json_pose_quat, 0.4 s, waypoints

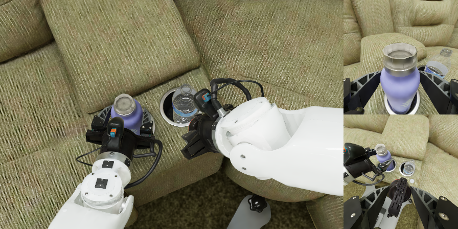R 437 -143 220, 41 18 -90, 40 -92 0, 49. L 554 -3 91, 82 -32 -47, -35 -94 2, 73. Camera 203 -24 1039, 32 -8 -94, -23 -97 0
{"right": {"position": [0.437, -0.143, 0.220], "rotation": [0.048, -0.953, -0.200, -0.223], "gripper": 0.049}, "left": {"position": [0.554, -0.003, 0.091], "rotation": [0.101, 0.845, -0.145, 0.506], "gripper": 0.073}}

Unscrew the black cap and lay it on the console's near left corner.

{"right": {"position": [0.436, -0.144, 0.219], "rotation": [0.048, -0.953, -0.199, -0.222], "gripper": 0.005}, "left": {"position": [0.553, -0.006, 0.076], "rotation": [0.100, 0.854, -0.146, 0.489], "gripper": 0.081}}
